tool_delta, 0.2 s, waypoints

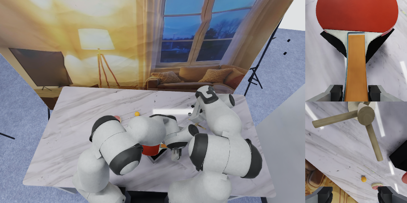R 277 963 598, -56 79 26, -40 1 -92, 55. L 155 1081 391, -26 96 3, 14 0 99, 30. Camera 1217, 2 82 57, 100 -2 0

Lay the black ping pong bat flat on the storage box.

R498502506498501499501 L485503516497504501470
